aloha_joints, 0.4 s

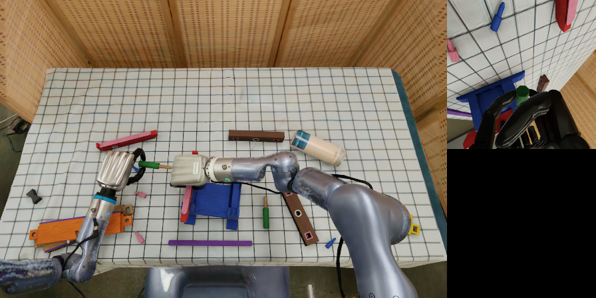R joints 83 -91 3 -54 -130 41 40, 384 72 115, -43 6 -90, 13 99 0, 16, tips -20 101 104, -40 118 133, -40 85 90, -52 87 72, -66 87 59. L joints -39 -98 2 -71 64 80 11, 453 215 108, 29 -67 -69, 89 -7 44, 17, tips 14 98 105, 39 116 135, 33 85 81, 45 87 64, 61 89 53. Camera 204 -32 850, 37 1 -93, 1 -100 -1
[-0.674, -1.707, 0.035, -1.236, 1.113, 1.392, 0.197, 0.17, 0.014, 0.098, 0.105, 0.039, 0.116, 0.135, 0.033, 0.085, 0.081, 0.045, 0.087, 0.064, 0.061, 0.089, 0.053, 1.443, -1.585, 0.058, -0.951, -2.272, 0.711, 0.697, 0.15, -0.020, 0.101, 0.104, -0.040, 0.118, 0.133, -0.040, 0.085, 0.090, -0.052, 0.087, 0.072, -0.066, 0.087, 0.059]

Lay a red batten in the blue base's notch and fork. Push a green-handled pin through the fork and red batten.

[-0.671, -1.721, 0.039, -1.218, 1.121, 1.398, 0.188, 0.00, 0.014, 0.098, 0.106, 0.039, 0.115, 0.134, 0.033, 0.085, 0.081, 0.045, 0.087, 0.064, 0.061, 0.089, 0.053, 1.443, -1.582, 0.060, -0.959, -2.270, 0.699, 0.688, 0.00, -0.020, 0.101, 0.105, -0.040, 0.117, 0.133, -0.040, 0.085, 0.090, -0.052, 0.087, 0.072, -0.066, 0.087, 0.059]
